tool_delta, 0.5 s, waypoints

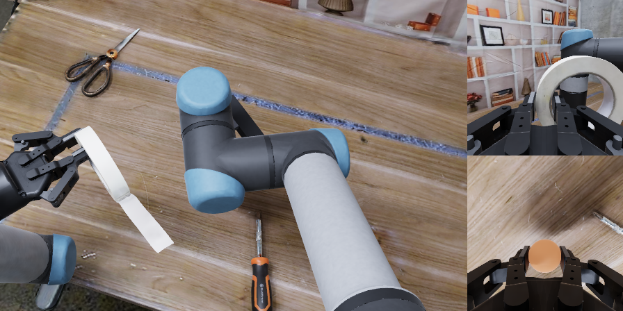R -41 966 450, 0 100 0, 54 0 -84, 38. L -229 774 415, 82 0 57, 57 0 -82, 21. Camera 1043, 0 89 46, 100 0 0

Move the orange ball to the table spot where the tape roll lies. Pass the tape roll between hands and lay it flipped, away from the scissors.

R478491522500500497501 L500500500500500500479
